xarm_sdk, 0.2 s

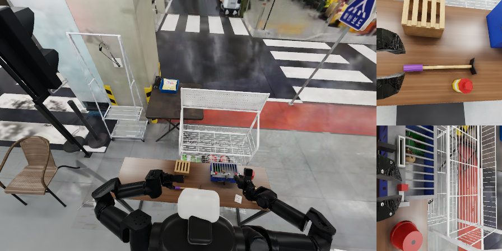R 434 -344 153, 70 -1 -71, -2 -100 0, 24. L 351 137 148, 20 -26 -94, -98 0 -21, 34. Camera -51 58 1303, 64 0 -77, 4 -100 3
right.set_servo_cartesian([434.4, -344.5, 153.2, -179.8, -44.4, -1.2])
right.set_gripper_position(221)
left.set_servo_cartesian([350.5, 136.9, 147.5, -167.5, -14.8, -93.4])
left.set_gripper_position(314)

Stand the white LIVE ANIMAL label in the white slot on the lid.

right.set_servo_cartesian([435.8, -343.5, 159.1, -179.8, -45.0, -1.1])
right.set_gripper_position(227)
left.set_servo_cartesian([350.6, 137.0, 147.5, -167.5, -14.8, -93.4])
left.set_gripper_position(327)
